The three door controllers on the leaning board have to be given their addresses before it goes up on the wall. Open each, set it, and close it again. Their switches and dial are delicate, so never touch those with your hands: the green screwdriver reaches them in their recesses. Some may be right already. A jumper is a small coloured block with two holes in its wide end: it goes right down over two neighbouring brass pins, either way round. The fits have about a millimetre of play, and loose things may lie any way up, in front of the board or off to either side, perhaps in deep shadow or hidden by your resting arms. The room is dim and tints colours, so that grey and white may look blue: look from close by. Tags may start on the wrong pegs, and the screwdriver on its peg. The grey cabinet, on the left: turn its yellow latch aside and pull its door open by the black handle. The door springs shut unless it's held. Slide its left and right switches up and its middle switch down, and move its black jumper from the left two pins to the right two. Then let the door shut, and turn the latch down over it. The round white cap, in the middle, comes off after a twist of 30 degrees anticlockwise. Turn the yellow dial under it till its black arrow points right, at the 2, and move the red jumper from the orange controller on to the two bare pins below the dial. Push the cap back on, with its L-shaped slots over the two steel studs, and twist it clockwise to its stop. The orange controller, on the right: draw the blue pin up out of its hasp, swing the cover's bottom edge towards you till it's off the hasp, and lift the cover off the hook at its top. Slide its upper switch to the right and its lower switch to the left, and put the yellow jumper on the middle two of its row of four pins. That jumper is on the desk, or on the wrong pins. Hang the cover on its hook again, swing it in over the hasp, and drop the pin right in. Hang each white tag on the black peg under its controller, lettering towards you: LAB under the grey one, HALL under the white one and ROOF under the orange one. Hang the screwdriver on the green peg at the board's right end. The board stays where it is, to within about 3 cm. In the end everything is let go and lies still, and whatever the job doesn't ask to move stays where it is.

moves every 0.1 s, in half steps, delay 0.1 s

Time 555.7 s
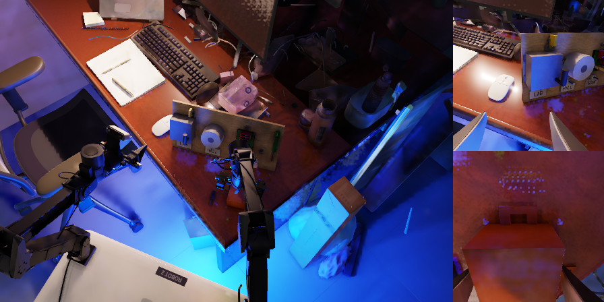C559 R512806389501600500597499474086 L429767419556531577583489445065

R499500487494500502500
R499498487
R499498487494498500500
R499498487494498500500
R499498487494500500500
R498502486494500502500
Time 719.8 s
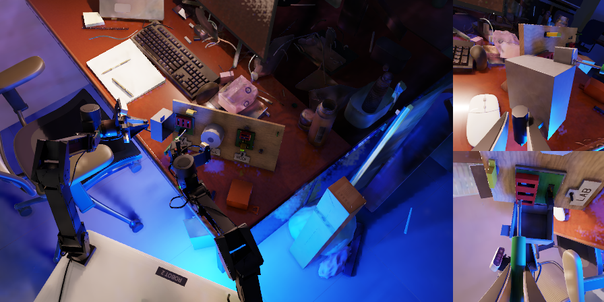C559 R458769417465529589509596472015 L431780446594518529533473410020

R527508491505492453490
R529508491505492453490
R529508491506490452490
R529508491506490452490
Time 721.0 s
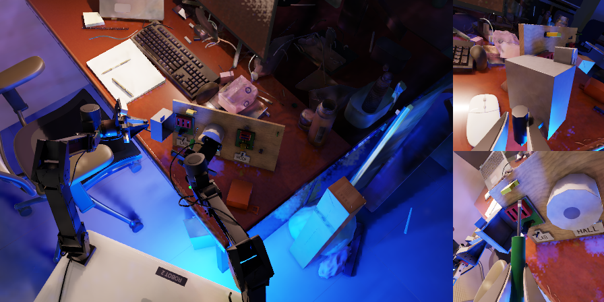C559 R472769413476545586580559491015 L431780446594518529533473410020

R528502495503486454490
R528504495503486454490
R528504495501484454490
R531506496499482455490
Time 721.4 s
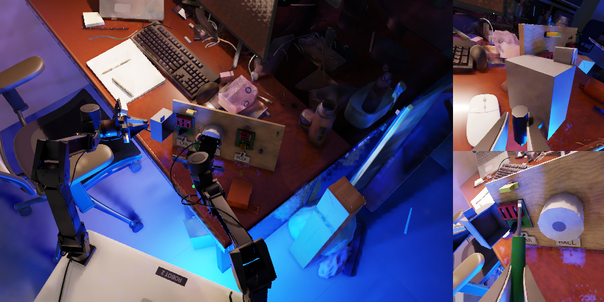C559 R476769412481549585593536500015 L431780446594518529533473410020

R531506496497482456490
R529506497498480458490
R526506496498480458490
R526504496498480458490
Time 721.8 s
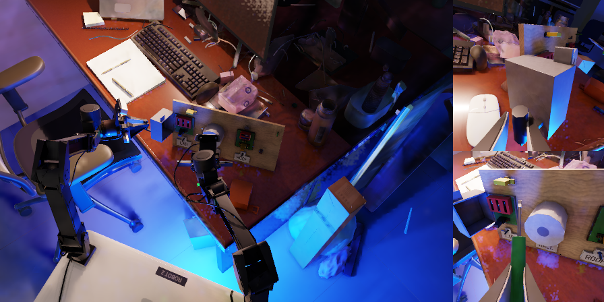C559 R482770411486553583599510510015 L431780446594518529533473410020

R524504496497478456490
R526504496497478456490
R528506495495480457490
R528506495496480458490
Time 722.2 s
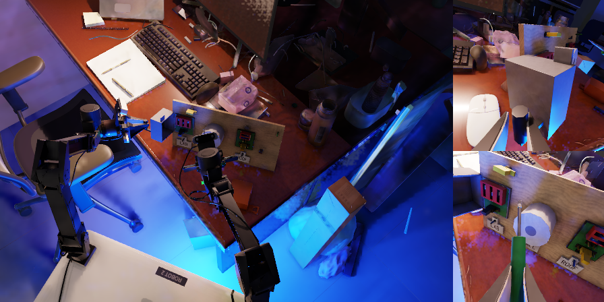C559 R487770411490557581596485523015 L431780446594518529533473410020

R529504497496478458490
R529504497494476459490
R529504497494476459490
R528506495492476460490
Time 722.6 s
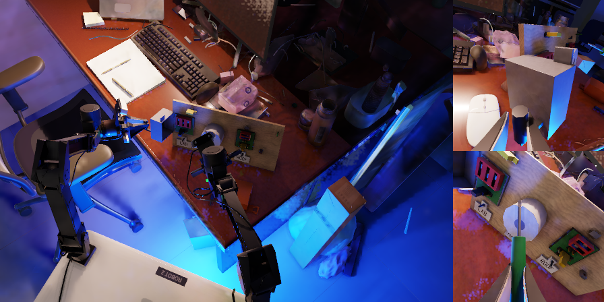C559 R492770410494561579586463535015 L431780446594518529533473410020

R526506496493474462490
R526506496493474462490
R526508494493474462490
R526506494492474460490
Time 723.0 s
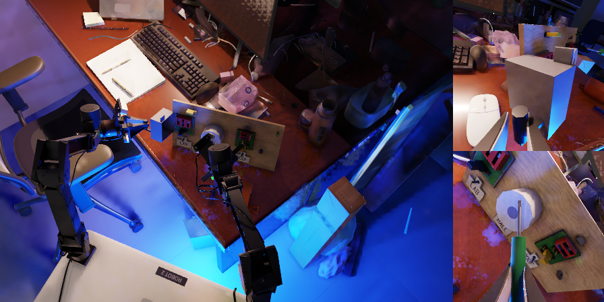C559 R497771410497564577569445548015 L431780446594518529533473410020

R526506496490474461490
R527506498491474463490
R529510497489472463490
R528514495487470464490
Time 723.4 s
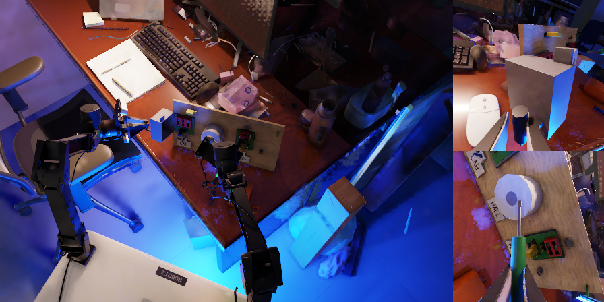C559 R503770409501567574546434559015 L431780446594518529533473410020

R526514496486470465490
R524514496486470465490
R524516495486470465490
R526516494486470465490
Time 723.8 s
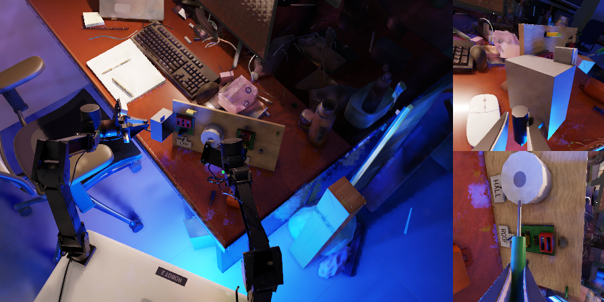C559 R508770409504570571520430569015 L431780446594518529533473410020

R526516496486468465490
R526514496486468467490
R526516496486468467490
R524516496485468469490
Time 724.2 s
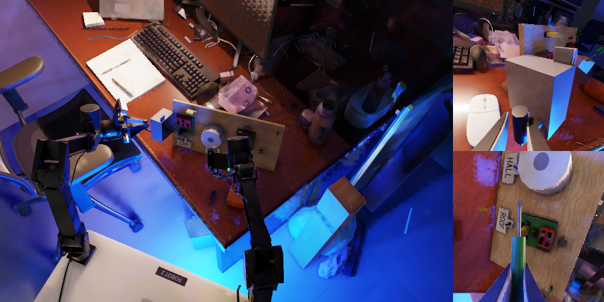C559 R514771409507573568492433574015 L431780446594518529533473410020

R525516498483466470490
R527516498483466470490
R526516496483466470490
R526518496483466470490
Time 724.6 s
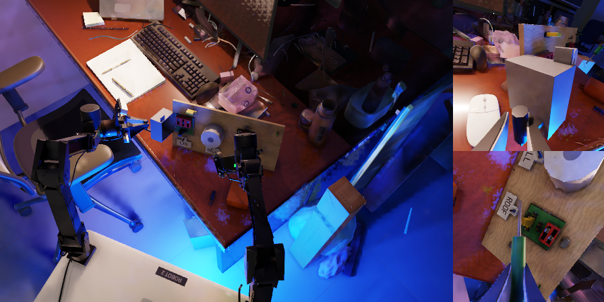C559 R519771409509576564466442574014 L431780446594518529533473410020

R526516496482464471490
R526516496482464471490
R526518496482464471490
R527520498482464473490
